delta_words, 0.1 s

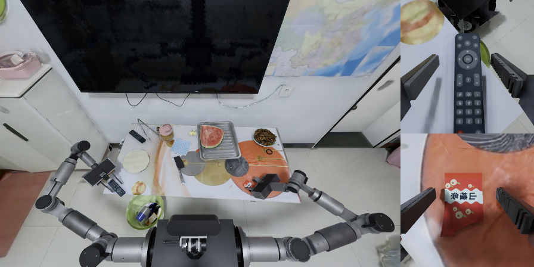R 316 1001 393, -35 85 39, 74 0 67, 66. L -514 980 370, 48 80 -36, -61 1 -79, 58. Camera 1027, 0 78 63, 100 0 0

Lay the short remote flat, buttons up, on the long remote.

R right 0 open 1 L left 13 down 11 away 12 tipaway 0 open 1
